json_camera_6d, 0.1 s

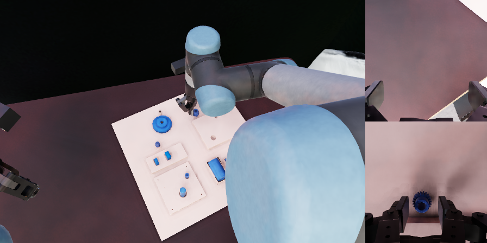R 44 -42 840, 0 47 88, 89 -40 22, 32. L -285 95 448, 2 44 90, 89 40 -22, 85. Camera 759, 0 -48 -88
{"right": {"position": [0.044, -0.042, 0.840], "rotation": [-0.455, -0.785, 0.420, 0.891, -0.398, 0.219], "gripper": 0.032}, "left": {"position": [-0.285, 0.095, 0.448], "rotation": [0.458, -0.801, 0.385, 0.889, 0.404, -0.218], "gripper": 0.085}}

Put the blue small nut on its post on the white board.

{"right": {"position": [0.043, -0.040, 0.842], "rotation": [-0.455, -0.783, 0.424, 0.890, -0.399, 0.220], "gripper": 0.032}, "left": {"position": [-0.285, 0.095, 0.448], "rotation": [0.458, -0.801, 0.385, 0.889, 0.403, -0.218], "gripper": 0.085}}
